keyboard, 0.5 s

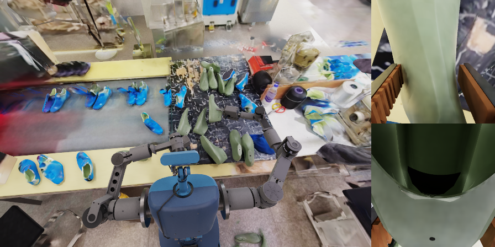R 226 1000 729, -85 30 44, -36 -93 -6, 42. L -52 1035 435, 8 98 17, 85 -15 50, 41. Camera 1138, -2 85 53, 100 3 0

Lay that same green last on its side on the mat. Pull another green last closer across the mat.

R> a1 f16 x42 L> f4 w2 x41
